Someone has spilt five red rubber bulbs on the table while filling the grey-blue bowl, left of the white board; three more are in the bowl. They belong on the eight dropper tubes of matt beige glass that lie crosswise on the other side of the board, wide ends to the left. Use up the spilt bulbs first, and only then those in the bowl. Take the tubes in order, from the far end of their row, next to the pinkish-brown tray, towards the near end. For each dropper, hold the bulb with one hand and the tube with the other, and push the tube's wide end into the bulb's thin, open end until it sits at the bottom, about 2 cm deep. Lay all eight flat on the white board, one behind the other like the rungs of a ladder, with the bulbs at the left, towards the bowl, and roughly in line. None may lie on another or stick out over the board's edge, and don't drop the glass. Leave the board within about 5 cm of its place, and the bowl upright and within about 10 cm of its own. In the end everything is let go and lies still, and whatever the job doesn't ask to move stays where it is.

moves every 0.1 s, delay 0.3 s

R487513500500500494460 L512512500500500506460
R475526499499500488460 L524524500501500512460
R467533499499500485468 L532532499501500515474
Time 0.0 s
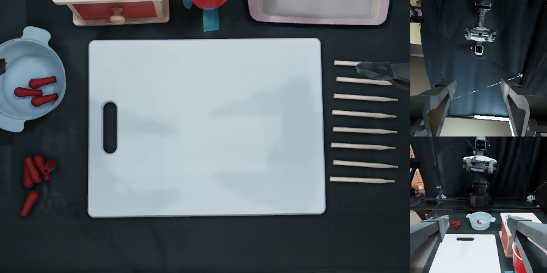C587 R538606282400502497503500400062 L460601279600494501499508600062

R466533498499499486487 L534532498501500515493
R466536498499499486500 L533534498502500515500
R467537499500500486500 L531535496502501514500
R470540499500500486500 L529537496502501514500
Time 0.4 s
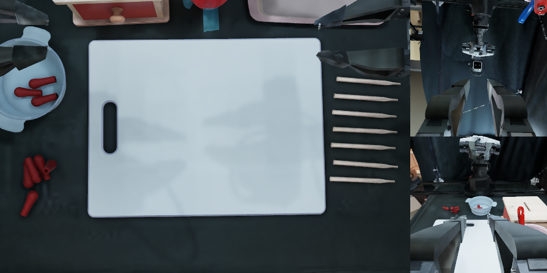C587 R531618281402519497503499400018 L467612279600509502497508600023

R471542497500500486500 L528539496502501514500
R474547497500500486500 L526542496502501514500
R476548497500500486500 L524543496502501514500
R479551497500500486500 L521545496502501514500
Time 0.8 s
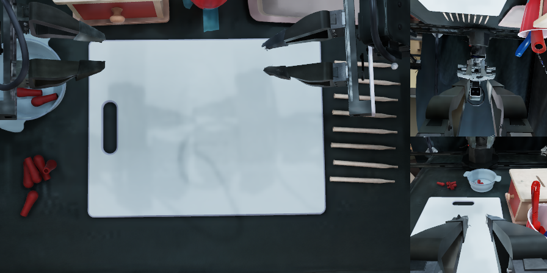C587 R520635280408539496503499400016 L477628279595530502496506600022

R482553497500500486500 L519547496502501514500
R486556496501500486500 L516550495502501514500
R488558496501499487500 L514551495502501514500
R492535498501500492500 L511552495502502514500
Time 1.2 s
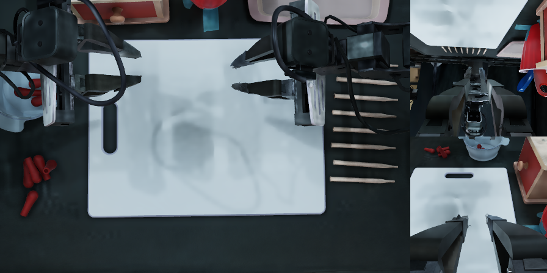C587 R513656279418557497503499400016 L484646279587549502495504600022

R494509499 L509553495502502514500
R494494499 L507531496502502508500
R495492499 L505509496
R495492500 L505495497
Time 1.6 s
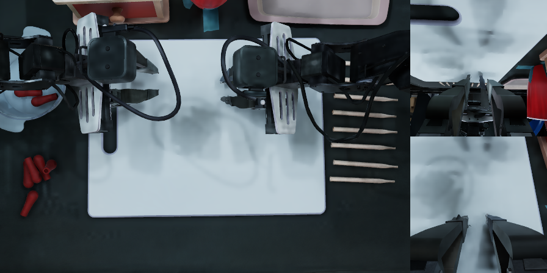C587 R511675278429570498503500400016 L488668278575566503495501600022

R495492500 L505493497
R496493500 L506491497500501497500
R497494500 L505491497
R497494500 L504492498
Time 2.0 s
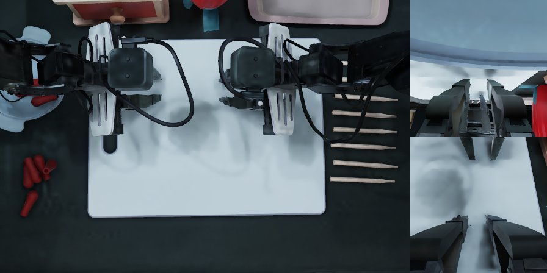C587 R511675278429570498503500400016 L488675278571571503496500600022

R498495500 L503493499
R499497500 L503493499
R500498500 L502496500
L501498500
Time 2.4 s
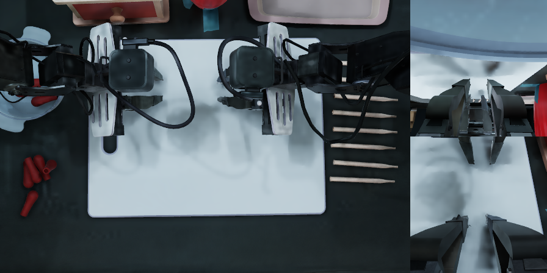C587 R510674278428569498503500400016 L488674278571570502497500600022

hold
hold
R500503500 L500502500
R500505500 L500505500
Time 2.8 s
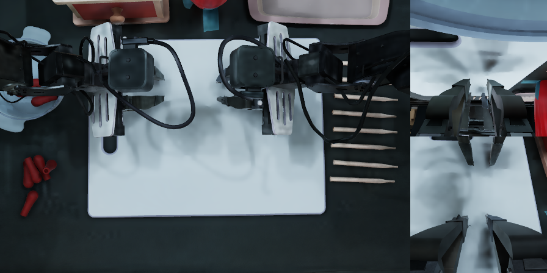C587 R510673278428569498503500400016 L489673277572569502497500600022

R500508500 L499509500
R502513500 L498513500
R502515500 L497515500
R504515500 L497514500
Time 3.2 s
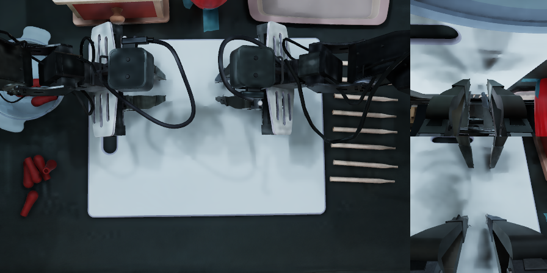C587 R509673278426568498503501400016 L490673277573568502497500600022

R504515500 L496515500
R504516500 L495516500
R505517500 L495516500
R505516500 L494517500
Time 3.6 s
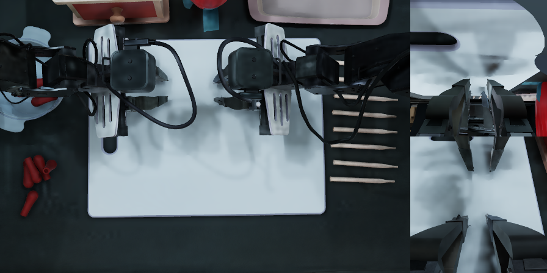C587 R509675278426567498503501400016 L490675277574568502497500600022

R500500500500500500500 L500500500500500500500
R500500500 L500500500500500500500
hold
hold
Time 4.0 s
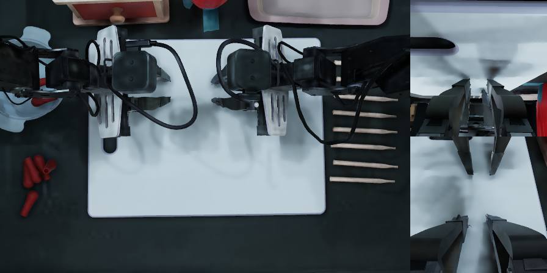C587 R508676278425566498503501400016 L491676277575566502497500600022

hold
L499502500
R501504500
R501507500 L499502501
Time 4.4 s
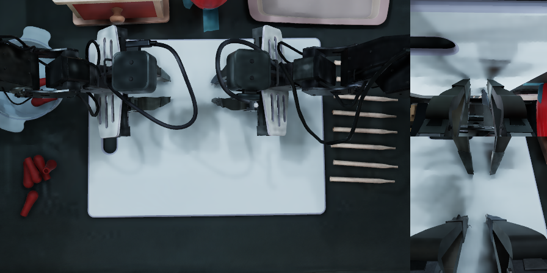C587 R508676278426567498503501400016 L491676277575566502497500600022

R500509500 L499502500
R501512500
R500500500500500500500
R500500500 L499502500
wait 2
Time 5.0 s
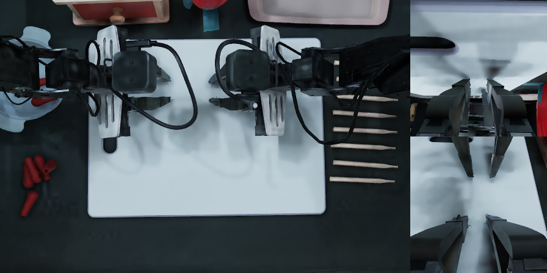C587 R507676278424565498503501400016 L491676277575566502497500600022

hold
hold
R508494500500500501500 L488493499501502500500
R517488500 L477484498503504500500
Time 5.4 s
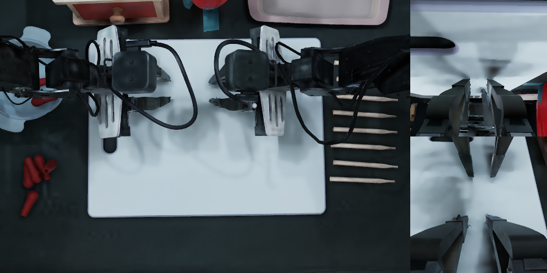C587 R507676278425566498504501400016 L491676277575566502497500600022

R531478502500500498500 L459474487510515504500
R542472504500499494500 L446470476517526508500
R550469505500499490500 L438474465523538511500
R555469508501500487500 L435480460525544513500
R558473510500501484500 L439485460526548514500
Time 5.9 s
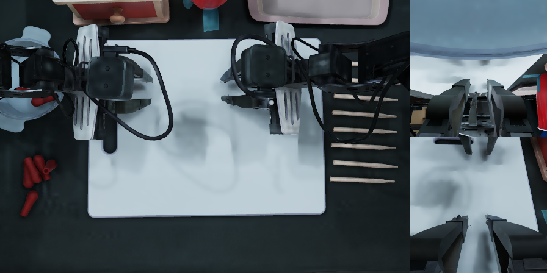C587 R513670278425566497504501400016 L482670275573568499509492599022

R561476513503501482500 L442489461527551514500
R563481514504501480500 L446493462525551514500
R564485515502503478500 L451492462524551514500
R565493516501505475500 L455493461523551514500
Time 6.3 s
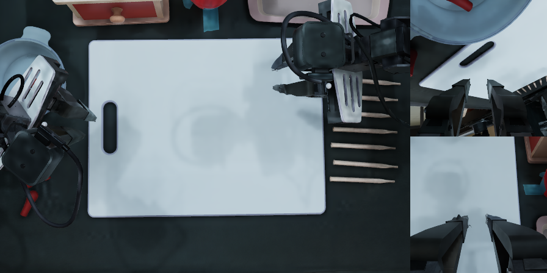C587 R534656281437578497506501400016 L459662258553583484569469565022

R563497517500506474500 L458494459522552514500
R547510517498507469500 L464502456522550517500
R531522517496507464500 L470509453523547518500
R509525511496504470500 L489516463518530515500
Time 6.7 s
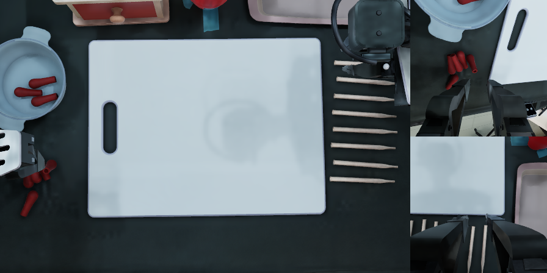C587 R554652286457590501503502400016 L444660245529594483596472508022

R493523507497502478500 L505521474512514511500
R490514503498501489500 L510515489506503506500
R496508501499500494500 L506507496503500503500
R499504500 L502501499
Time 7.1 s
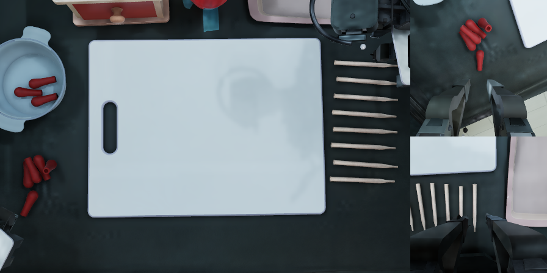C587 R563658291492600501496500400016 L436663230504600497590495456022

R499503500
R499502501 L502499500
R500502501 L502499501
hold
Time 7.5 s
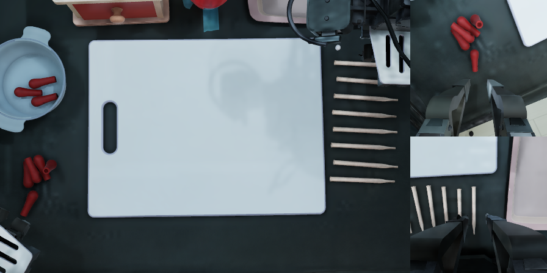C587 R562660292498600500496500400016 L438666229500600501589500454022

hold
hold
hold
hold
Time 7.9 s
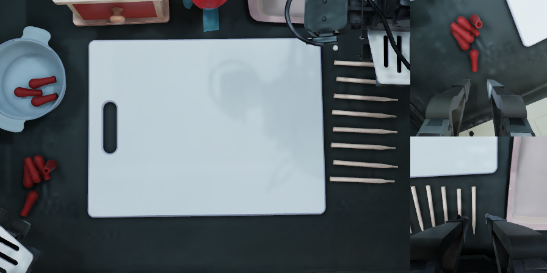C587 R562660292499600500496500400016 L438666229500600501589501454022

hold
hold
hold
R501493489501495509500 L500504506497499497500
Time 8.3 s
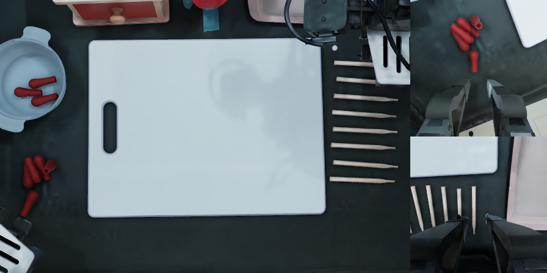C587 R561660292500600500496500400016 L438666229500600501589501455022

R503486478502490517500 L500507514494499494500
R508491472502488523500 L499512516494499494500
R512501472502489524500 L499515515496499495500
R511522494501501512500 L497517510499500499500
R509539512500511498500 L496517506502500502500
R507543520499514489500 L495516504504500504500
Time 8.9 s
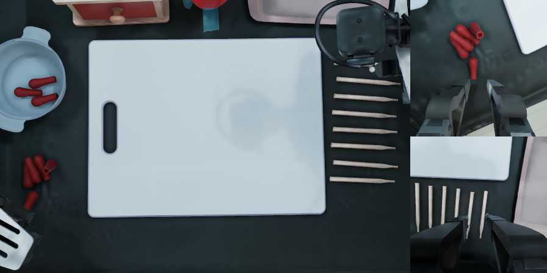C587 R563656285479598500507501400016 L439669232506600495589493456022

R506539517498511486500 L496515503504500504500
R506532508498506486500 L496512502503500504500
R504525503498503488500 L498509501502500503500
R501517501499501491500 L499507501
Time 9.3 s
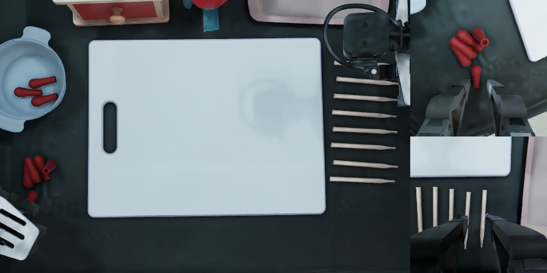C587 R564667288479598502499502400016 L439673233504600497589495456022

R500514500499501492500 L499506500502500501500
R501510500499500494500 L499505501
R500508500499500496500 L499504500
R501506500499501497500 L499503500501500501500
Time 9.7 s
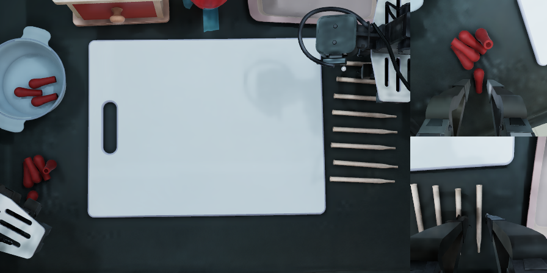C587 R566676289493600501496501400016 L438677234501600499590499456022

R501505501500501497500 L499503500
R501503500500501498490 L499502500501500501486
R501502500500500499490 L498502500501500501486
R501501500 L498501500500500500493
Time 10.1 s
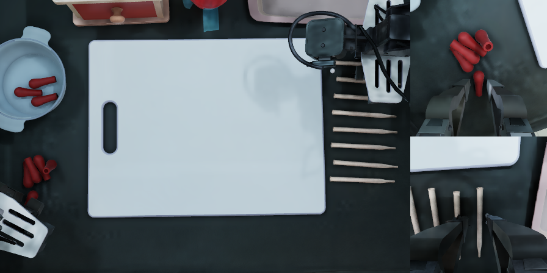C587 R566678289499600500496500400016 L438678234500600500590500456022

L498500500
hold
hold
R501501500500501500507 L498501501
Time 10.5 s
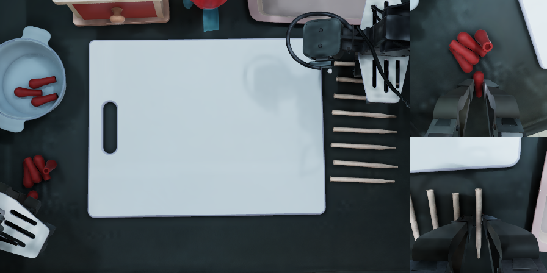C587 R565679289499600500496500400006 L438678234500600501590500456010

R502501500
L498501501
L498501500
L498501501
hold
L498500501
hold
R499486499501501509490 L500488501497500497490
R497471497503502518494 L501475501493500493490
R484453483501506530495 L516461510489495485491
R475444468498508537495 L528454521486489480491
R466442456490511535495 L543456534487484478491
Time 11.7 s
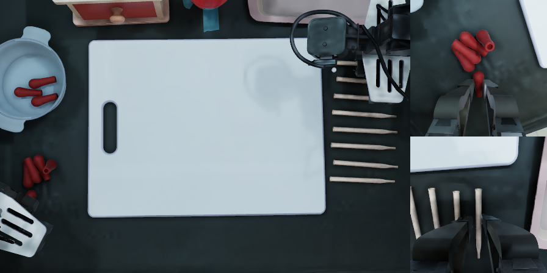C587 R565676289494600501494500400005 L438676234502600499590497456010

R462443451483513531495 L550460540488481478491
R455447451477518523495 L554466543491480479491
R449446449473521519495 L555469544494481479491
R441453452470524513495 L557472544496483481491
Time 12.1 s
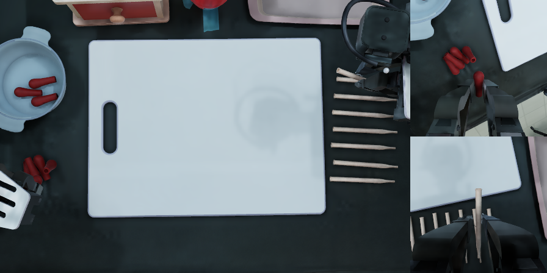C587 R557658278456590497478486403005 L447661242526595486591470471009

R435459454469525509495 L559472544497484482491
R426473465470528505495 L563472543499486483491
R420486473471530501495 L566474542500487484491
R420498490475529500495 L566477536500490486491
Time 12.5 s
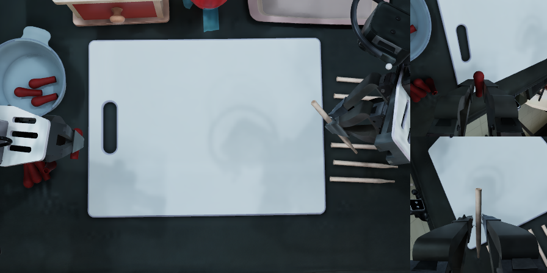C587 R541643261438577485455449427005 L465652257551585488585448494009

R422504505479529500495 L566479532501491487491
R439502519488521502495 L555486520501494491491
R455495523495512503495 L546490510500497494491
R474491514499505504495 L530492504500499496491
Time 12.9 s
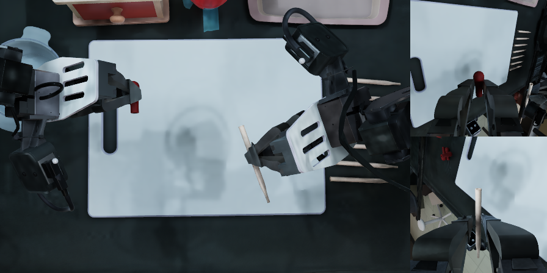C587 R515641252433573485432432473005 L485645271565576497576435505009

R487491506500501503495 L517493504
R493490499501499503495 L510493504
R495489498501498503495 L508493504
R495490497501498503495 L508494504
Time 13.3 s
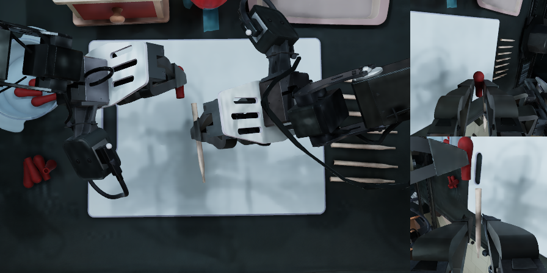C587 R502644259432572491428431492005 L497643274569572499572431507009

R495490497501498503495 L508494504
R496491497 L505495503
R498494499 L503497501
R500496499 L502498501
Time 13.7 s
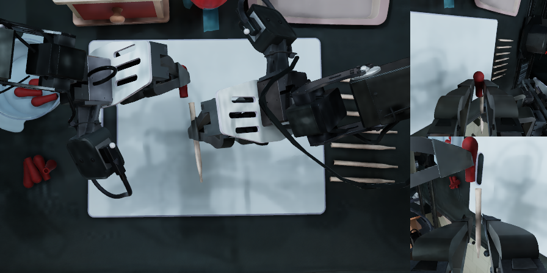C587 R501643259431572491429430491005 L498643275570572499571430508009

R500496499
R500497499
R500498499
R500497499
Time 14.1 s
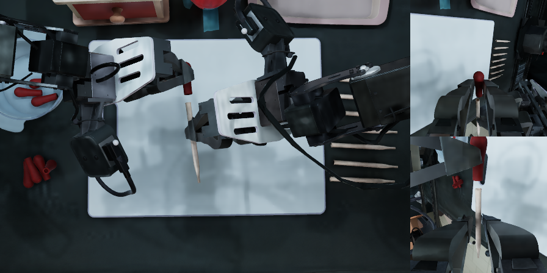C587 R500642259430571491430430490005 L499642275571571500570430508009

R500498499
hold
hold
hold
hold
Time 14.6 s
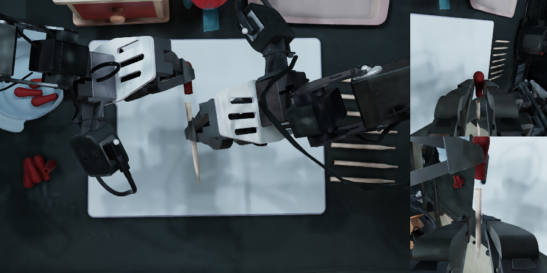C587 R500642258430571490430429490005 L499642275571571500571430508009

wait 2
R501501502500501499495 L499500500
R501502504 L498501500500500501491
R501501505500502499495 L498502500
R500501507
R500501507
R500501508
R499501512501503499495
R499501516501504499495 L500499500
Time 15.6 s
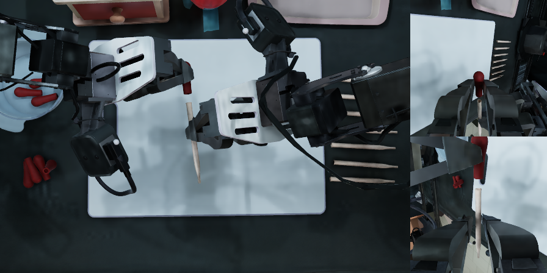C587 R501642259430571491430430490005 L499642275570571500571430508009

R499502520501505499495 L500499497500501500491
R499501522501505499495 L500499493
R500501522500505499495 L501498488500503499491
R500502524501506498495 L500499482500505499491
